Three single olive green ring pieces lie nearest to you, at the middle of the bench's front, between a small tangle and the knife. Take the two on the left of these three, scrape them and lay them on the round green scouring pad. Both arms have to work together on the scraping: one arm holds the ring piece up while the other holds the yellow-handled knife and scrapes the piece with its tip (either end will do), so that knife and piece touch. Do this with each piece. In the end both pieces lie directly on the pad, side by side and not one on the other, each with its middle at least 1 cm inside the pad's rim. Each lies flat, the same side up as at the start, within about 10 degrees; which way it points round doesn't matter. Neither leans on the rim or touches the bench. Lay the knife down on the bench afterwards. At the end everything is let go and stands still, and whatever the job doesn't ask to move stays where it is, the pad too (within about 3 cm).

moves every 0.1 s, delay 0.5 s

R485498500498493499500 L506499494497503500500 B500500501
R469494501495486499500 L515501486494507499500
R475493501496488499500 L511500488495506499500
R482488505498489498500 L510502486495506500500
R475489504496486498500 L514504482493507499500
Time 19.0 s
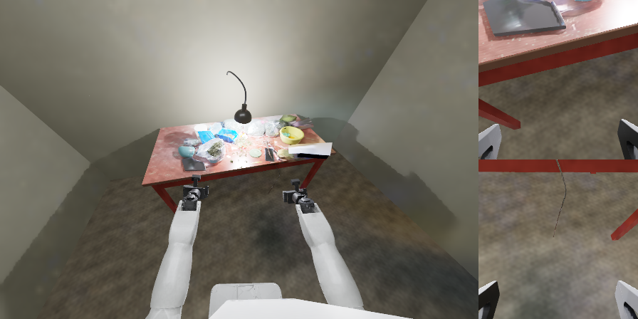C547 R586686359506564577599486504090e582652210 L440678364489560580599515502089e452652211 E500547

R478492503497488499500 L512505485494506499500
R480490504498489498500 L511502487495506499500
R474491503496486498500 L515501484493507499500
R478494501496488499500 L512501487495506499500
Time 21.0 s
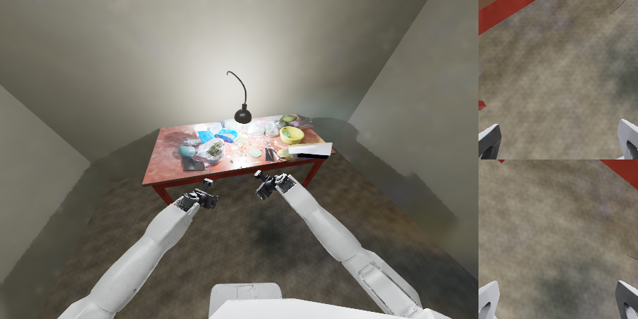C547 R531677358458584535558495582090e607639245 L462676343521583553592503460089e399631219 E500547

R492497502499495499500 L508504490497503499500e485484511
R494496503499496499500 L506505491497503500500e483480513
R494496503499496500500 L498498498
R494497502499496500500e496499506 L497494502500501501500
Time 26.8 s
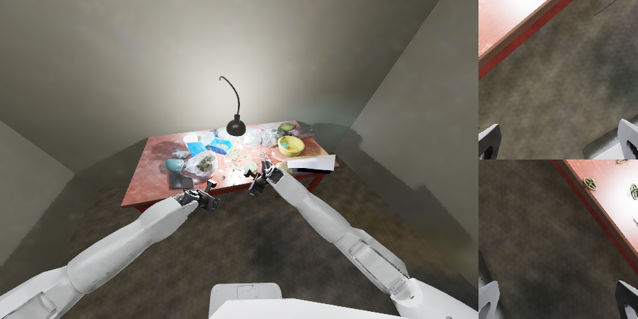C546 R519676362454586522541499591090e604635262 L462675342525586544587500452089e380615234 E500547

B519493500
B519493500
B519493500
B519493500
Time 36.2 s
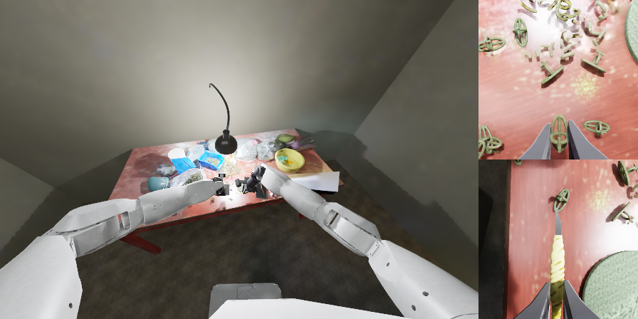C546 R512691368450586490478499598011e596624284 L479695366512592538599491488013e400602278 E500547

R498493507 L504493496509514495500
R498496501 L503493497509514495500
R499497501 L503488501510514495500
R500497501 L503487502510514496500e493500490
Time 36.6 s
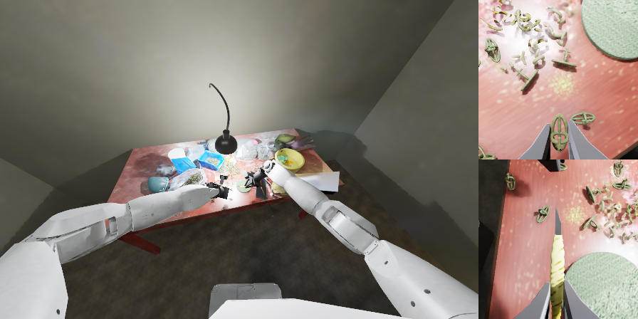C546 R514686375429569484478500598011e594623285 L483690368528583547593488465013e395600274 E500547

R500498501 L504486504511514496500e495502490
L505488502510513495500
L504496495508514495500
L503494498509514495500
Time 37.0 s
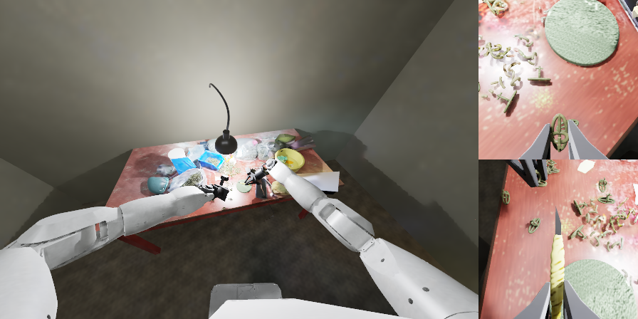C546 R514684377427566485479500598011e591622287 L487688365546574549582487444013e391599271 E500547

L502489502511514496500
R497496497 L502490502509512496500e500504496
R494494494 L502491503507509497500e502505496
R495493494 L501494503505506497500
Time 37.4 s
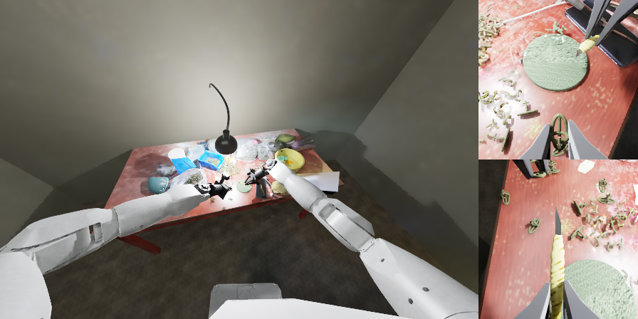C546 R514684377427566485479499598011e591623287 L491682365562562547566491425013e390598269 E500547

R498497495 L502501497503506499500
R499498496 L500501499502502500500
R500498496
R501497497
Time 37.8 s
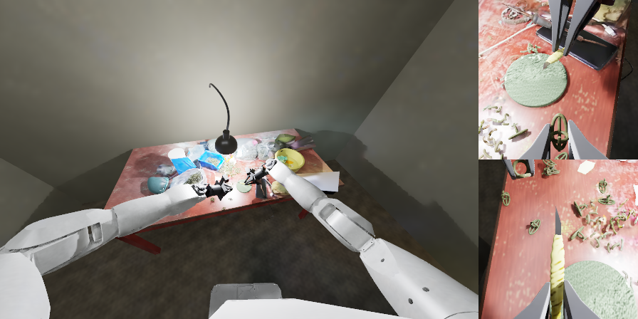C546 R512682376427566484479499598011e592623286 L493676367574551544551499414013e390599269 E500547

R502498497
R502499498
R504500499
R504500500
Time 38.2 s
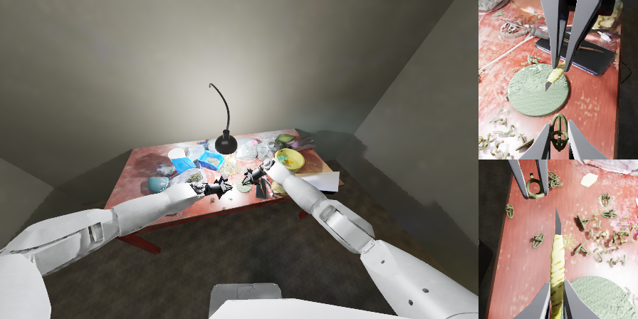C546 R509681374427566484478499598011e592624285 L493677366576550541547501412013e390599269 E500547

R504500501
R504500501
R504500501
R503500501
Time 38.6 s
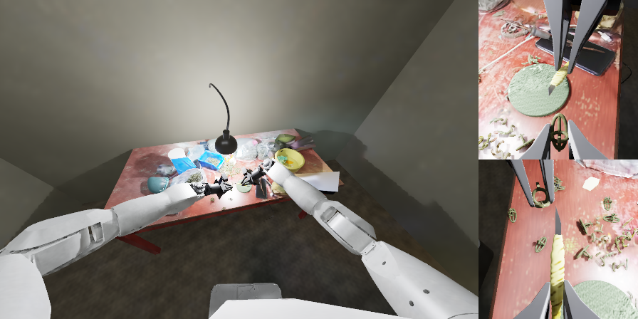C546 R508680373427566484478499598011e593624285 L493677366576550541547501412013e390599269 E500547

R502500500
hold
hold
R492499497
R484498494
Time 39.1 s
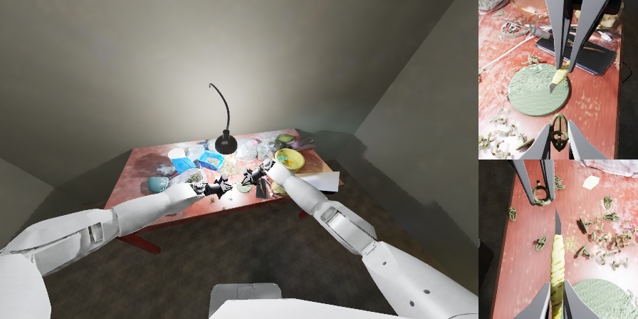C546 R509680373427566484478499598011e593624285 L493677366576550541547501412013e390599268 E500547

R484501490
R488505489
R495507490
R500506493
R504505497
